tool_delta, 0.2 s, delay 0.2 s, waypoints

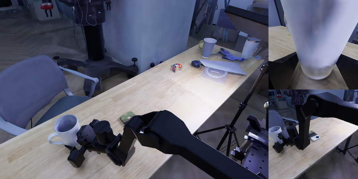R -251 562 381, -92 21 32, 32 -4 95, 70. Camera 595, 0 62 78, 100 0 0

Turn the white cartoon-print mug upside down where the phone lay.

R611558457468504464493
